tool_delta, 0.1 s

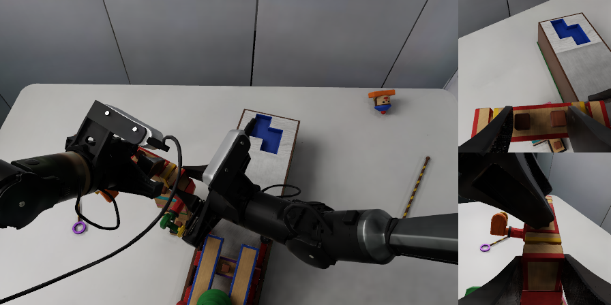R -73 466 277, -81 28 51, 50 -13 86, 31. L -136 437 305, 40 65 64, 86 -3 -51, 45. Camera 665, 0 81 58, 100 0 0

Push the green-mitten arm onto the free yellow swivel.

R500500500500500500490 L500500500500500500486
